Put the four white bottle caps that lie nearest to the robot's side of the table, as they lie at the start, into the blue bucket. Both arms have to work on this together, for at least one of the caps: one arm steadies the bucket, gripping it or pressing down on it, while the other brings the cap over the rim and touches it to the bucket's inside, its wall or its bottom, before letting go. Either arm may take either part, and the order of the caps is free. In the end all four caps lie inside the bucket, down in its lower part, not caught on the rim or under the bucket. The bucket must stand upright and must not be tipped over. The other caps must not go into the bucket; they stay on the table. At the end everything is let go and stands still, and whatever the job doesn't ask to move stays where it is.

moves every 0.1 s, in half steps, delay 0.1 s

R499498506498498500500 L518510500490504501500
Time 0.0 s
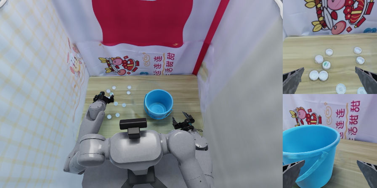C560 R558764361465527590593503535078e570715234 L432768401504560580600500495079e404748279

R496494515496496499500 L536522499482506500500
R491486527496494499494 L557530505472516502494
R491482536496492499494e519526524 L569540503464524503493e427442606
R488480548494490497490e533532536 L549536506467532512492
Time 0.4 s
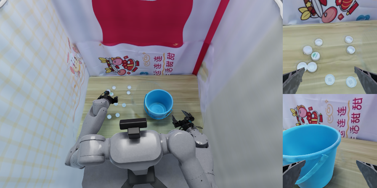C560 R557763365462531587592504539073e574717237 L444775400513575565599497484073e401745291

R487476556492488497493 L539536507470534514500
R484476561492486497490 L531534506474536514495e447400606
R484478563491486495493 L523530507476540515500e461392602
R484482563491486495490 L511528507480540517500
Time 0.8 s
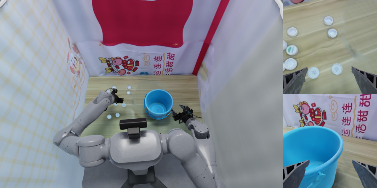C560 R555761374457538582589506544063e582722246 L453782399521587545592498462067e391730310

R484484565491486495493 L511526509482540516500
R484488565490486497490 L509526507484542516495e511412581
R482488565490484497493 L507524509486544516495
R484492563489486495490 L503522508488544516495
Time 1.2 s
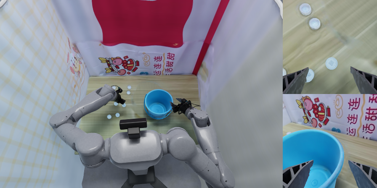C560 R552759386450546574585509552051e593725261 L457789399523594526576499435063e390712327

R486494560491486495493 L505524505490544515500
R489496552493488495492 L505522505492544515500e542438561
R492496543494490497495 L503522504492546515500e548438560
R492498531494494499500 L495518507496546517495
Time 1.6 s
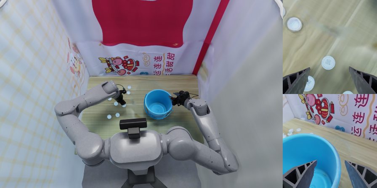C560 R549759397445552566581511558040e601724278 L459794398521597511551499414060e397702338

R495498523496496499500 L495520507496544517495
R498498512 L499512504497526510500
R501500504 L499502504501508504500
hold
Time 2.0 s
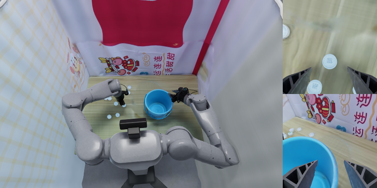C560 R548758401444554563579512560039e603723284 L458797399514599504530500404055e405697345

hold
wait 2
R495520505 L502524500
R489538511 L506546499
R490542515 L507558495
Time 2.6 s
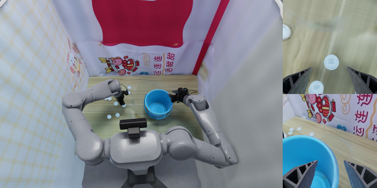C560 R547761401444554563579513560039e603723285 L458799400514599505529501404055e405698345

R490538515 L507556495
R492528513502500500495 L505544495
R493518509502500500495 L503532496
R497508506500500500462 L502518498500500500466
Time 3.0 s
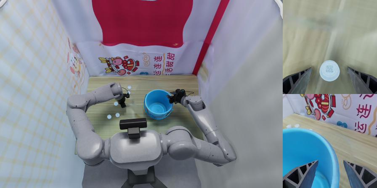C560 R545768403444554563579512560036e602725288 L460808399514599505529500404055e408703346

R499504504500500500464 L500510498500500500466
R500500502500500500479 L502504498500500500480
L500504500498500500491
L500504498498500500491
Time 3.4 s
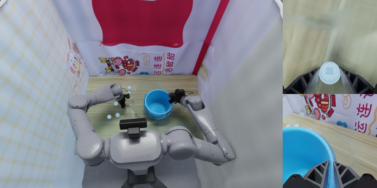C560 R545769404444554563579512560004e602726288 L460810399514599505529500404031e409704346

L500504498500500500491
hold
L499502496
L500502498
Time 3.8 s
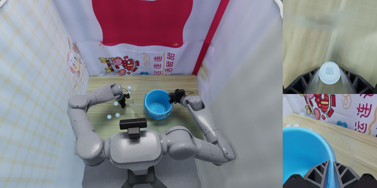C560 R545769404444554563579512560004e602726288 L460810400514599505529500404031e409703346

L500502498
hold
L499480496
L497458494
L520426497
L542406500503498496490
L564398498505500491490
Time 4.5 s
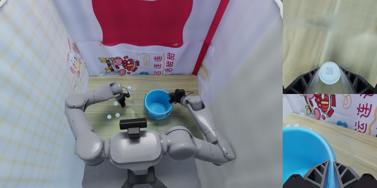C560 R545769404444554563579512560004e602726288 L461801397514599504530499405031e407699346

L566402497505500491490
L570404497503502494490
L572404497503502494490e516450512
L578404494505502493490e520446514
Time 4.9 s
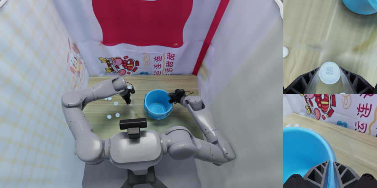C560 R545769404444554563579512560004e602726288 L474783395519598505531499405031e406693346

L572408495505502495490
L579414490505502493490
L587418489505502493490
L593430486505504493490e555436517
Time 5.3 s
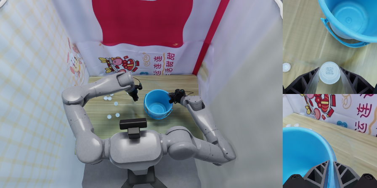C560 R545769404444554563579512560004e602726288 L490766393524597506531499405031e411684349

L593444486505504495490
L577466486504502497490
L567480487503502496490e542478511
L534490496e525482505
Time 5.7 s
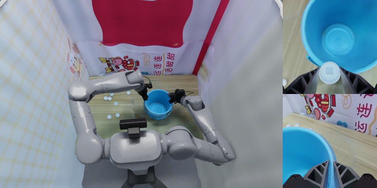C560 R545769404444554563579512560004e602726288 L507758390527596508530499405031e421677352

L508494501
L500496502
L502496502
L502496502
L502496502
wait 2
L524502495
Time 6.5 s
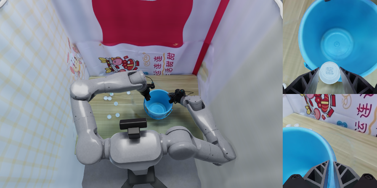C560 R545769404444554563579512560004e602726288 L509757389528596509529500404030e424675353

L545506490501500496490
L570532483
L582556483499500496490e573514517
L577582484e581520516
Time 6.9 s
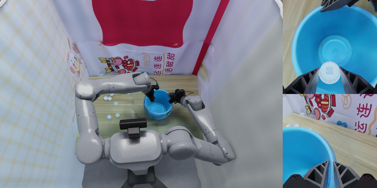C560 R545769404444554563579512560004e602726288 L520760388531595510530500405030e430678355

L552598497
L538610499
L532614498
L524614501
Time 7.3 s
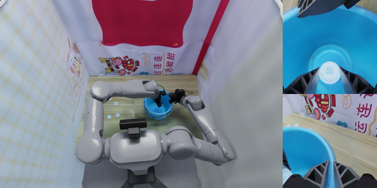C560 R545769404444554563579512560004e602726288 L531779388531594510529501404030e444686357

L522614501e556562493
L518598502e551556489
L514584502
L512562500
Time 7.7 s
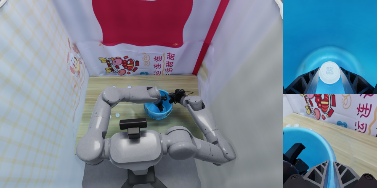C560 R545769404444554563579512560004e602726288 L536799389531595510529500404030e454698356

L510550497
L506536499
L504528497
L502516500
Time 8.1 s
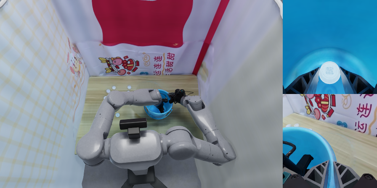C560 R545769404444554563579512560004e602726288 L538807389531595510530500404030e459704354

L500508498
L497506496
L497506496
L497506496
L497506496
L497506496
L497506496
L497504496500500500514
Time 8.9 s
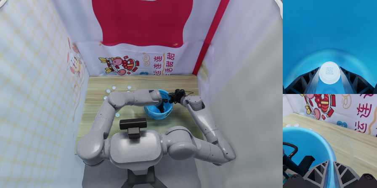C560 R545769404444554563579512560004e602726288 L538808389531595510530500404031e460705353

L497502496500500500512
L491482495498500500508
L488462498
L482426502
